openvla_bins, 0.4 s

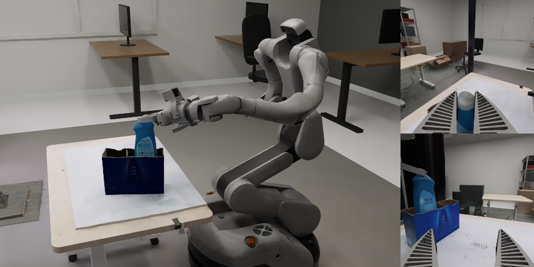R -159 -32 1944, -77 35 -53, -62 -27 73, 118. L -222 -59 1643, -77 8 63, 59 -28 76, 32. Base. Camera 817, 0 -94 -34

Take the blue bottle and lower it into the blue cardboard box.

128 128 128 128 128 128 255 128 183 147 128 128 127 0 128 128 128
